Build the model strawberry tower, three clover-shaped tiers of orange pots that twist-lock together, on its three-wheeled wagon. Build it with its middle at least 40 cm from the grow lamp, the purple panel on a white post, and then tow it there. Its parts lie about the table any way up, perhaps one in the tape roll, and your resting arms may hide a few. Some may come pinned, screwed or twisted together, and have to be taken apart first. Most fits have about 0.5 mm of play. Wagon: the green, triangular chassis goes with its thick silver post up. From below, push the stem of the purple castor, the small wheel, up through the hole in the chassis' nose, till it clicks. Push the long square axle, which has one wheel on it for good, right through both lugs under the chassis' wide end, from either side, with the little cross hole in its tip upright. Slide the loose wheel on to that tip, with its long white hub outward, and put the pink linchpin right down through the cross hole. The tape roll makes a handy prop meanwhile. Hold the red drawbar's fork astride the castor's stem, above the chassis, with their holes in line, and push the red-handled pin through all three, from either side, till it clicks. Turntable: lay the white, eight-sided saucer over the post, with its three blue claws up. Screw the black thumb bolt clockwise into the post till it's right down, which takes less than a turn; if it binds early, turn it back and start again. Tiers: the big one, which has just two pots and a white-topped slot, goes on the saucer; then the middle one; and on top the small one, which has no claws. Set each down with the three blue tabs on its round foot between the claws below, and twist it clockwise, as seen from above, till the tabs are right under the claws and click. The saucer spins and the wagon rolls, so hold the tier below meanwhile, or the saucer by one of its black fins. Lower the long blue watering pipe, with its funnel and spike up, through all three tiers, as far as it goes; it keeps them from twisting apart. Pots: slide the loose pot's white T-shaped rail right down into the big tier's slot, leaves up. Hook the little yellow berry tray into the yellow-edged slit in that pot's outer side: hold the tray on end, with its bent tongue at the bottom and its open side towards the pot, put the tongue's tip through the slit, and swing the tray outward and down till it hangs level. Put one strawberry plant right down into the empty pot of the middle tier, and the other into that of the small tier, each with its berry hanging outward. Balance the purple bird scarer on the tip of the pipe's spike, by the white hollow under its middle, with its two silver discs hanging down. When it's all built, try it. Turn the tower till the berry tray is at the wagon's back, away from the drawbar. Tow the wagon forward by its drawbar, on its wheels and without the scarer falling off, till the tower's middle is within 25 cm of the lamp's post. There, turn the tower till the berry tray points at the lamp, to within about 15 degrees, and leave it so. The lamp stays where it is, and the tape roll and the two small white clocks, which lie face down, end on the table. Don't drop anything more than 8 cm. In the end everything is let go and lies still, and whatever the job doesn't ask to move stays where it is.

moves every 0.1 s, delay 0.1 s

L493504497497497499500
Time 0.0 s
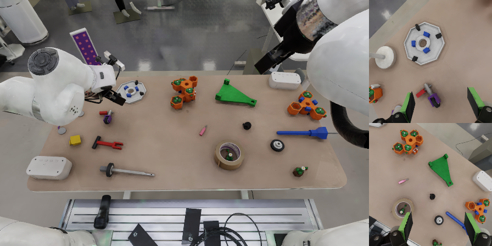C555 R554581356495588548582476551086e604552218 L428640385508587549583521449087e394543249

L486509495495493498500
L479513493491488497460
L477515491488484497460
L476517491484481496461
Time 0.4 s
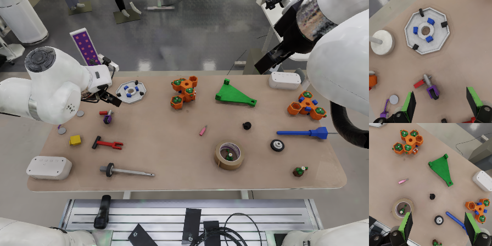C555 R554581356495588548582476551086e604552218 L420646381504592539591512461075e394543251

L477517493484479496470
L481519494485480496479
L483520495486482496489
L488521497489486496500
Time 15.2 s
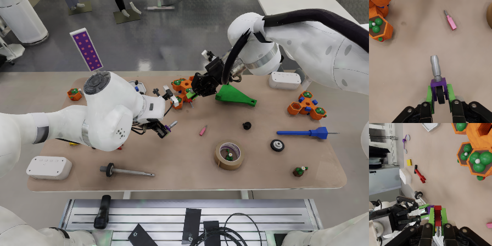C555 R500639381424562479560579516012e587552286 L474655349526595519566497425025e397543252

R504519470502504486490 L475519492491484511490
R509519450503506482490 L482521494493487509490
R511515451503507481490 L487522496494490507490
R512517456503507479490 L494520499496494504490
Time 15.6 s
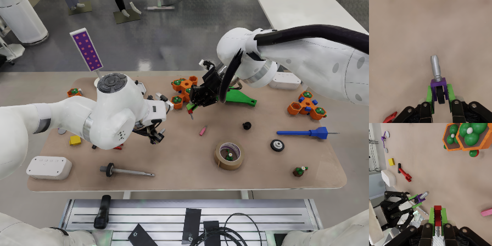C555 R502646365439578485577563513012e588548276 L466664346510599512580499440025e400543253

R512518457504507479490 L497517501498497503490
R511516456504507478490 L501510501
R511515457503507478490 L501503501
R512516458503507478490
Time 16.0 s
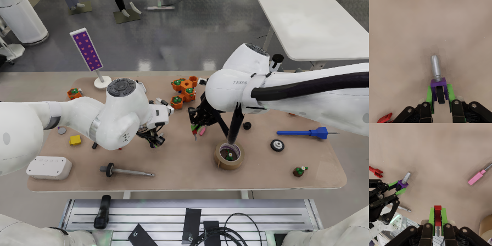C555 R506653347465593493593536507012e593545263 L466668346507599510581500442025e403543257

R511515458504507479490
R512519460504506481490
R510520463503505483490
R508522474502505488490
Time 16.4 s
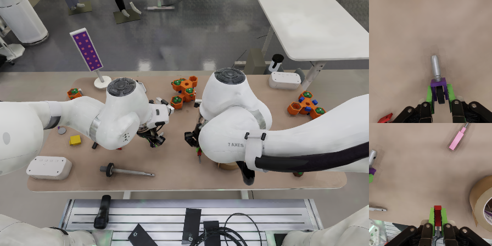C555 R510661329490600499600510500012e593544257 L466668346507599510581500442025e403543257

R505523481502504490490
R502523492501502494490
R500521499501501497490
R500510503
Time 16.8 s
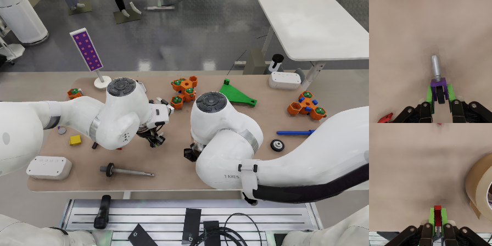C555 R511670324500600500600500496012e591544257 L466668346507599510581500442025e403543257

R501503501
hold
hold
hold
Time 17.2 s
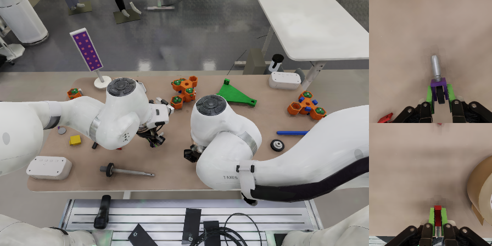C555 R511670324500600501600500496012e590544258 L466668346507599510581500442025e403543257

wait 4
R500504500499500500490 L500504500
R500507500498500499490 L500507500
R499509500 L500509501500500499490
R499507501 L501508502
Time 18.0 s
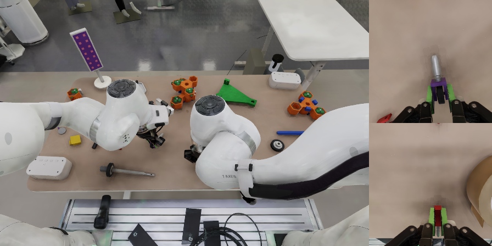C555 R512673324501600499600499496012e589545260 L465670346508599510581500442025e403543258

R500507500 L501508501
R500507500499500500490 L501507501
R499505500 L501505501
R499501501
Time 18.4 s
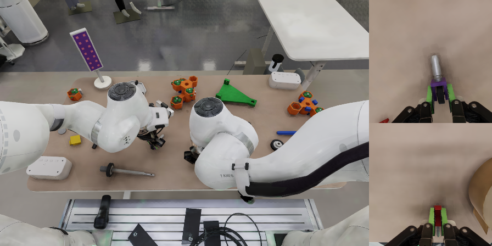C555 R512675324501600498600499496012e588545261 L465672346508599510581499442025e403543260

hold
hold
hold
hold
hold
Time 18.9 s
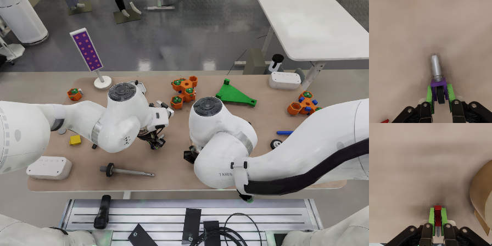C555 R511675324501600498600499496012e588545262 L465672346508599510581499442025e404543260

hold
hold
hold
hold
R500500500500500501516 L500500500499500500516
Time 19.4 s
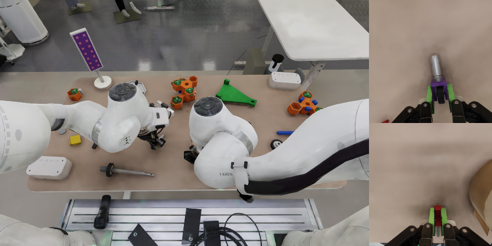C555 R512675324501600498600499496012e588545262 L466672346508599510581499442025e404543260

R500500500500500501516 L500500500499500500516
R499500500500500500516 L500499500500500500516
R499501500500500500507 L500499499500500500510
hold
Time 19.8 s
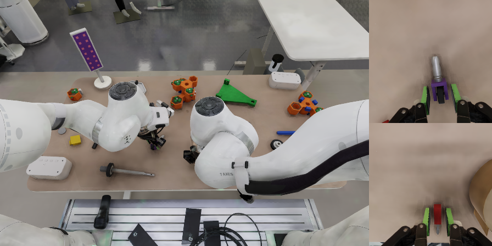C555 R512674324500600498600499496029e588545262 L466672346508599510581499442041e404543260

hold
hold
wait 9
R500483500 L499485499
R500467500 L497469497
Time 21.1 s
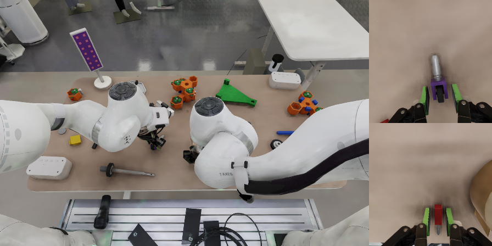C555 R511674324500600498600500496029e590545260 L465671346508599510582499442041e402543257

R505454502496501508519 L501452500500505498491
R510455504492501517519 L505448503500510497491
R517464511489501525516 L515452514500514496493
R519468510488501527506 L520455520501516496500
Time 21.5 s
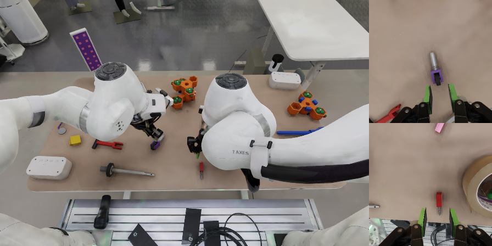C555 R515656328480598491598519493048e598544252 L468651348513599510574497432032e399543251

R517472510487501529500 L528465528501518494500
R517473510487501529500 L530474532500519494500
R517474511487502530500 L533485537500520494500
R517474512488502530500 L535490538501520494500
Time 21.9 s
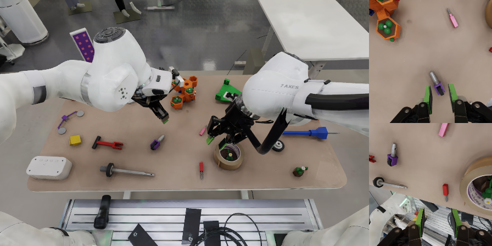C555 R523645333443578476582555482048e606544251 L480639359523597506552493415032e401543260

R518474513488502530500 L535496537501520494500
R517474514488501530500 L534499537501521494500
R518474516489501528500 L534500538501521494500
R518474516490502526500 L534499539501521493500
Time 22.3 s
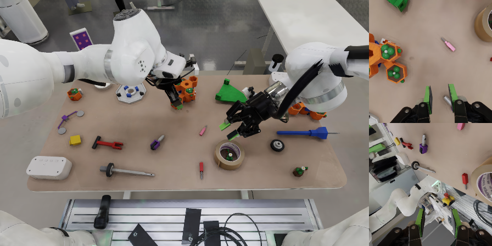C555 R531635338416543469552579469048e608544258 L495638374533595500523492403032e408547278

R516475514492501521500 L534499538501522494500
R515478512494501517500 L534500538501521494500
R512482511496500512500 L534502539501520494500
R509484508497500509500 L534503539501520494500
